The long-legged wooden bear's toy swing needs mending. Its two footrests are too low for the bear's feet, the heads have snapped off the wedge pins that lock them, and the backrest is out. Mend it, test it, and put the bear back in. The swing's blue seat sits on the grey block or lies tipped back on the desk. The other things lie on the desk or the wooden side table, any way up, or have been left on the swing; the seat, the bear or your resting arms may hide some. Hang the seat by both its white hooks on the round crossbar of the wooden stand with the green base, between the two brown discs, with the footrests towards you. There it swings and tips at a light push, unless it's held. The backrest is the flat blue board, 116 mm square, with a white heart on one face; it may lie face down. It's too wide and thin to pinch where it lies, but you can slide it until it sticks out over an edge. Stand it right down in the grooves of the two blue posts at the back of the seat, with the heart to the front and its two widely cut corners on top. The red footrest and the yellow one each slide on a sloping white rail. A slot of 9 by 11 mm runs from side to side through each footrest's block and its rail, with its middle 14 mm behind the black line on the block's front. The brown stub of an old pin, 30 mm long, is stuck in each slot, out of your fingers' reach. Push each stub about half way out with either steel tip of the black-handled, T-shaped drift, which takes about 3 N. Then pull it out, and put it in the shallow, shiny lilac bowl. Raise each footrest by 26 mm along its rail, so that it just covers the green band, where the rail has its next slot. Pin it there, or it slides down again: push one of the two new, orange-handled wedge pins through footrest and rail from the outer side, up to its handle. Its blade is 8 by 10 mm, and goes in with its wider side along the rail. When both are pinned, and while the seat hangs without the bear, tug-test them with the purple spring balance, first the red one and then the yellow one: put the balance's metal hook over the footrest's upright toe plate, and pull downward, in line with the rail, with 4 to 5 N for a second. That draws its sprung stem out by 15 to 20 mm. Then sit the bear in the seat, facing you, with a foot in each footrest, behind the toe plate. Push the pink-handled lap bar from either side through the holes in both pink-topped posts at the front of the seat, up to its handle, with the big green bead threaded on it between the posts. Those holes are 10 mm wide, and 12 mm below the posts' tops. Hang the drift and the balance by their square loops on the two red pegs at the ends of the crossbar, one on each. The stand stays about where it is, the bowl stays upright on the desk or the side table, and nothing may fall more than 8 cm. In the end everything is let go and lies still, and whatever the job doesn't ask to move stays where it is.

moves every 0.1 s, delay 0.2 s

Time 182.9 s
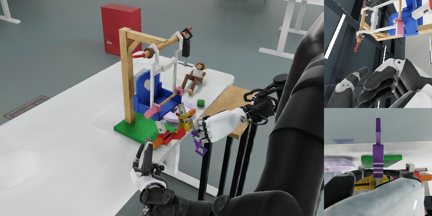C534 R529659449421549536456494410017e637617482 L489626397483452586463584540033e530579303

R498498500
R498496501
R498496501
R498496501
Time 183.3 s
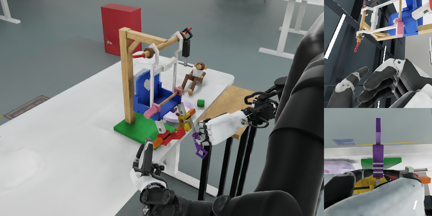C534 R530660448421550536456493411017e638618480 L489626397483452586463584540033e530579303

R498496500
R498497500
R499498500
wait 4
R501502499
R502505499
R504508498
R504509497
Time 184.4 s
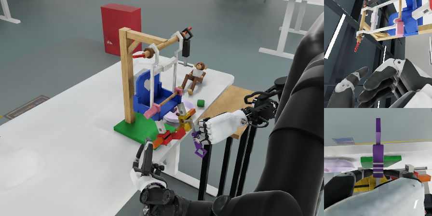C534 R530659448420548536456493411017e638618480 L489626397483452586463584540033e530579302

R505510497499500499490
R505510496
R504508497
R503505499
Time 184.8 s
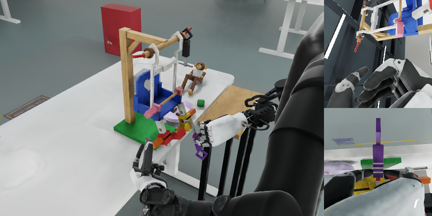C534 R531662447420548536455492411017e638618479 L489626397483452586463584540033e530579302

R503504499
R502504499
R502504499
R503504499
R502503499
R502503499
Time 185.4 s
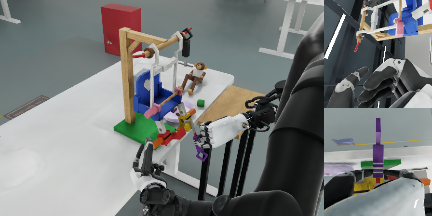C534 R531662447420549536455492411017e638618479 L489626397483452586463584540033e530579302

R501502500
hold
hold
hold
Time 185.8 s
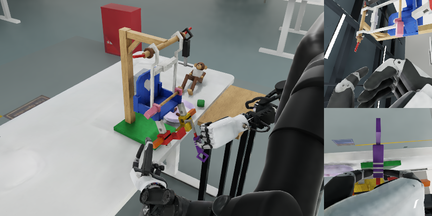C534 R531663447420549535455492411017e639618479 L489626397483452586463584540033e530580303

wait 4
R498494501 L503498504501503505500
R496488503 L506496507501506509500
R493481505 L509491511503510515500
R492479505 L512488514504513519500
R498479501 L512487518505514522500
R504479496 L513486519505515524500
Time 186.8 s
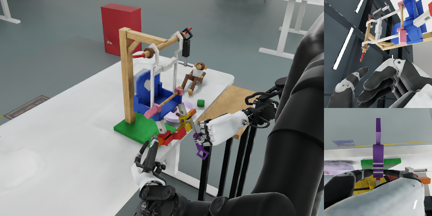C534 R530659448421551535456493411017e639618480 L493624401505448586454575548033e529582305

R507478494 L514484520506516524500
R506478494e512500495 L514484520506516524500
R497477498500498502490e504501497 L514484520506516525500
R488475504499497503490 L514484520505516525500
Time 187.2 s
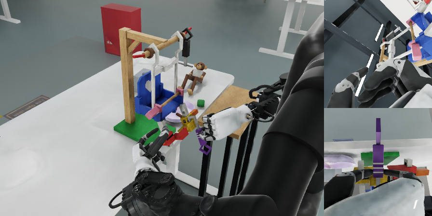C534 R533652446421551535456494410017e641616481 L500619408543452577445553564033e526587309

R488461500501490508490 L514483520505516524500
R494450494503484513490 L515483520506516524500
R496441492505480518490 L515483520506517524500
R495436492506479520490 L515483521506517524500
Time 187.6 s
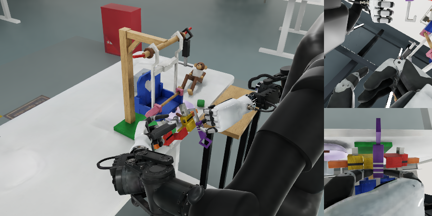C534 R531640444414545523470492405017e640614485 L507614415574469560447529580033e522590316

R494434488506480522490e485486520 L514482521506516525500
R494433482505480523490e479487518 L516482521506517525500e481490522
R496440480504481521490 L515482519505516522500e481487520
R497447481505483519490 L512482517505514520500
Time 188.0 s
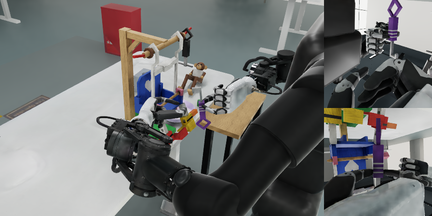C534 R530617438402518497502495400017e635608494 L515610422592496538462508592033e516590324

R497460488503488514490 L510487513504510515500
R497468492501491511490e479481516 L509491510503507511500
R498481497500496507490e487484514 L504495505501504506500e494491505
R499492499501498504490 L502497502e496492502
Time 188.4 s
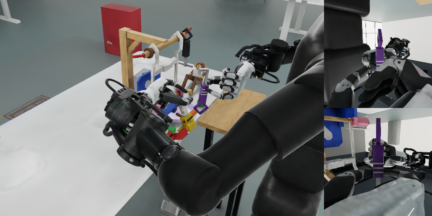C534 R529601432402499478522501402017e628604499 L518605427596516525475497597034e511587329

R500495499 L498497500
R500494499 L498498500
R500494499
R500494499
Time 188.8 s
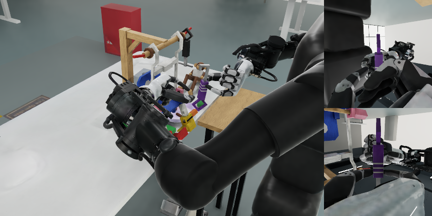C534 R529601432403498477523503403017e626601501 L519605428596517523477496597034e510585330

R500495499
R500497499
R500498499
hold
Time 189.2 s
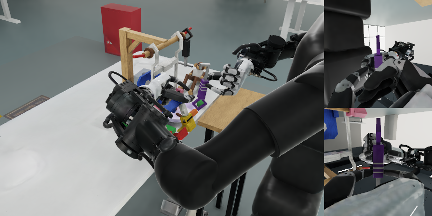C534 R529600432403497477523503403017e625601501 L519605428596517523477496597034e510585330

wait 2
L509502503500500499500
L518503505499501498500
L521505504
L519504505
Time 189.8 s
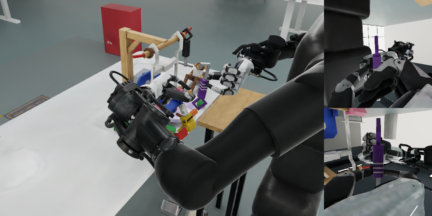C534 R529600432403496477523503403017e625601501 L522605429596516523477497597034e510585330

L515503504499501499500e499498500
L512502502e498496500
L504499501500500500463
L502500500500500500463
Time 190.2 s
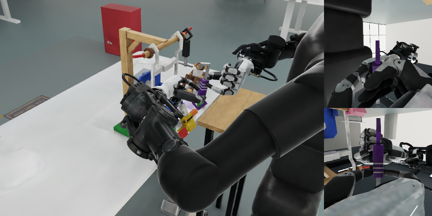C534 R529600432403496477523503403017e625601501 L528606430596515522478498598034e511586330

L500501500499500500488
L500501500499500500489
L500501500500500500489
L500501500
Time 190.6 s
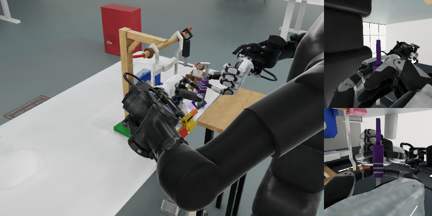C534 R529599432403496477523503403017e625601501 L528606430596515522478498598017e510585330

L500500500
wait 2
R500500500500500500531
R500500500500500500531
R500500500500500500518
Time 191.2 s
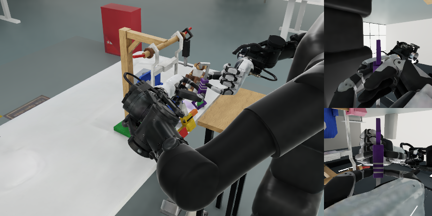C534 R529599432403496477523503403018e625601501 L528606430596515522478498598017e510585330

R499500501500501499505
hold
hold
hold
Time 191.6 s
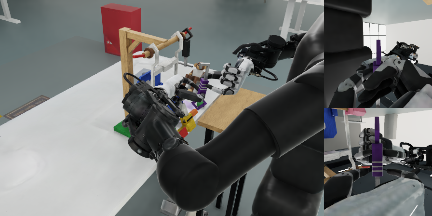C534 R529599431403497477523502403034e626601501 L528606430596515522478498598017e510585330

R511501504
R522501506
R523504510505499499500e518476517
R518507513510497499500e510466521
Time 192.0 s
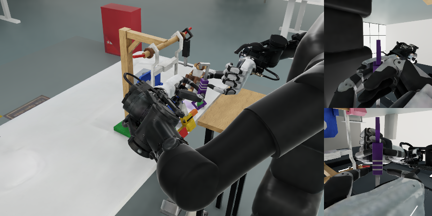C534 R533599432403496477523503403034e628598503 L528606430596515522478498598017e510586330

R510511520520494500500 L497498498502499495490
R505514524527492500500 L495496496504497490490
R501515529531492503506 L490495494504494482490
R500514529530492506506e488446517 L487494493505493476490
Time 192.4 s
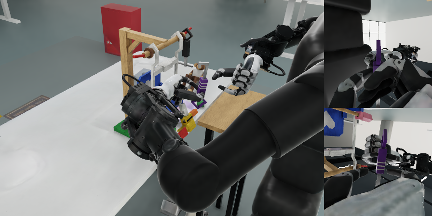C534 R538604439405504469531526409034e631586510 L527605430597508524476497597017e511587329

R500513530529491508508 L484495493504491473490
R499512531529490509507 L484495494503491471490
R499512530528490511509 L483495494502491470490
R499512530527490512507 L484496495500491470490
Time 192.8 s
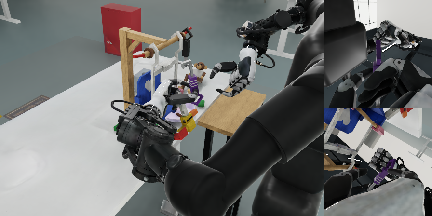C534 R539610450409509459537565434039e628570514 L520601427589470535464501593017e515591326

R499512529525490513509 L485499495498492470490
R499512529524489514507e500478501 L485498496498493470490
R500512530524488514508e499476500 L485498496498493470490
R499511532525488515507 L485497495497494471490
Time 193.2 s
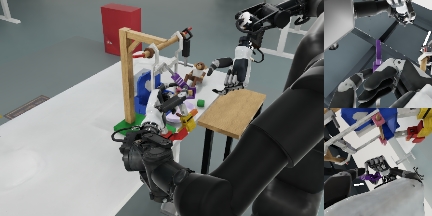C534 R539615462415510448529591469046e628563515 L512598426561435545457519588017e518593323

R499510531523487515508 L486498495496495471490e500490490
R500511531522487514507 L485497495497496470490
R500512532522486514508 L485496494498498470490
R499512532522485513507e498489499 L486496494498499471490
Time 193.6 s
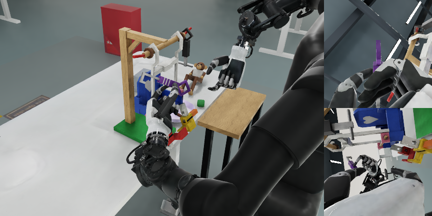C534 R539619474424513436510599508051e628557515 L505596424523417551463541583017e519591320

R499511533522484512508e496488499 L487496494498500471490
R498509533523483512507 L487495494499500471490
R498510533522482511508 L487495494500501471490
R499511533522482510507 L488495494500503470490
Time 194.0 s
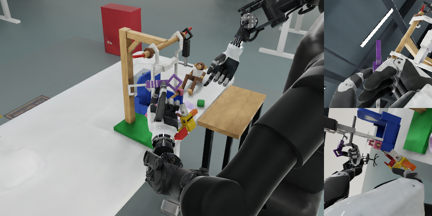C534 R539624487439523425485590540056e628555515 L497595421483416552483554582017e519587316

R499510534522481508509 L488495494501504470490
R499510533521481507508e488495499 L488494494502504471490
R497510533522480505509e485496499 L489495495503504471490
R498510533523479503507 L489494496504505471490
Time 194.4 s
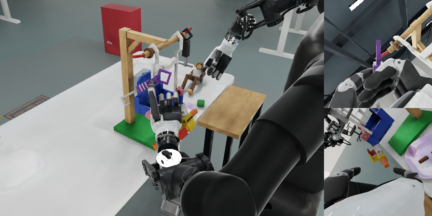C534 R540629501457542420460571559062e625554515 L491594419449431552512554583017e519582314

R496509534522480503509 L488493497504506472490
R497510534522480501507 L488493498504506472490
R497511534522480499508 L489493500504505474490e504500495
R496510533523480499507 L491493502504504476490e505503496
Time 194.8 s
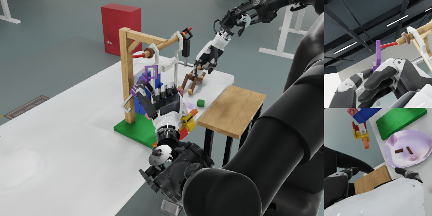C534 R540635516479568430439548564067e619554514 L486592418427456553539537584017e519579312

R496512534524481498506 L492498503504504476490
R495512535524482498500 L493496506504504478490
R493513536525483498500 L492494509503503480490
R492514536526484498500 L493493511503502482490
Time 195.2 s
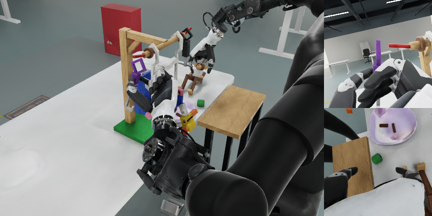C534 R539640531498589455423527558070e612555513 L481590419419480555552516584017e520579311

R491515533524488499500 L495492512502501486490e502513504
R493517531522491501500 L496493512501501489490e504517504
R496515523517494501500 L501503507500501492490
R497512515512497501500 L502502503
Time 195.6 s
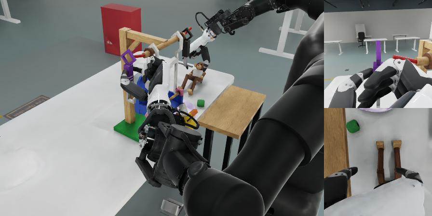C534 R535645547503600491413507549070e606558511 L478587423417497555555503583017e520581312

R498507507506499501500
R501505501 Le503506500
R501503499 Le503506500
R501502499 L502503500
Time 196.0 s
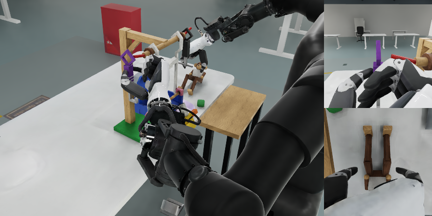C534 R535648551502600502412501547070e604561510 L478587424417498555555502583017e520583313

R501502499
hold
hold
hold
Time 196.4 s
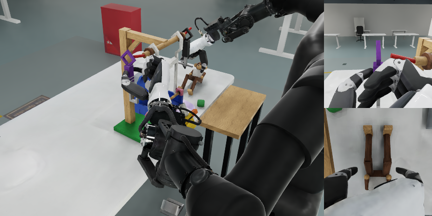C534 R535648551502600502412501547071e604561510 L478588424417499556556501583017e521584313

hold
hold
L504501507501502500490
L508503513501503501490
